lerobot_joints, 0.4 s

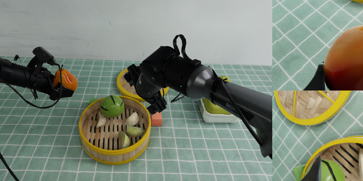R joints 38 121 -106 -18 51 97, 450 -2 131, 52 12 -85, -64 -61 -48, 80. L joints 11 118 -87 -56 49 89, 510 258 101, 50 -52 -69, -71 -71 1, 76. Camera 27 18 530, 74 0 -67, 2 -100 2
{"right_j1.pos": 38.3, "right_j2.pos": 120.8, "right_j3.pos": -106.0, "right_j4.pos": -17.7, "right_j5.pos": 51.1, "right_j6.pos": 96.9, "right_grip.pos": 81, "left_j1.pos": 10.7, "left_j2.pos": 117.7, "left_j3.pos": -87.3, "left_j4.pos": -55.8, "left_j5.pos": 48.7, "left_j6.pos": 88.9, "left_grip.pos": 76}

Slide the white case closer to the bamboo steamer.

{"right_j1.pos": 31.9, "right_j2.pos": 114.6, "right_j3.pos": -97.6, "right_j4.pos": -14.7, "right_j5.pos": 48.8, "right_j6.pos": 99.2, "right_grip.pos": 77, "left_j1.pos": 5.7, "left_j2.pos": 107.6, "left_j3.pos": -75.1, "left_j4.pos": -56.7, "left_j5.pos": 42.9, "left_j6.pos": 86.5, "left_grip.pos": 71}
